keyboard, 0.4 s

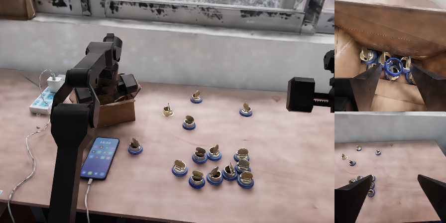R 323 344 497, 14 64 75, 98 -1 -17, 85. L -200 553 811, -21 89 41, 89 -1 46, 53. Camera 623, 0 59 81, 100 0 0

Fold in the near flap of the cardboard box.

L> d1 r14 s6 x3
